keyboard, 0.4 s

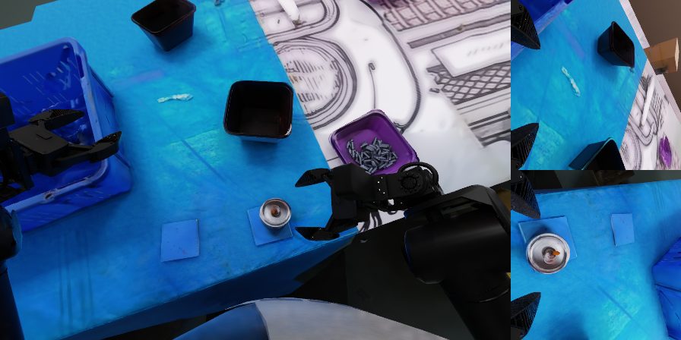R 59 547 97, -71 71 3, 5 1 100, 92. L -360 437 272, 27 59 76, 88 16 -44, 92. Camera 649, -5 94 33, 100 6 0

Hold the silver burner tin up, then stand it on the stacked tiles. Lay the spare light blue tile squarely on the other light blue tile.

L> d44 f24 s5 i3 q1
